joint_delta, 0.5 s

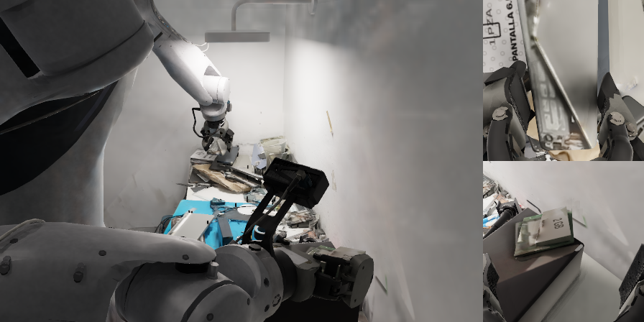R joints -143 -85 127 -131 -65 -38 -1, 254 -343 193, 94 25 -25, 26 -97 -1, 121. L joints -14 -58 62 -62 -83 35 -4, 551 464 79, 31 38 -87, 69 -72 -6, 63. Camera -85 -668 483, 51 80 -33, 84 -54 0

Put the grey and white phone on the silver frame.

L446563475323481550611478
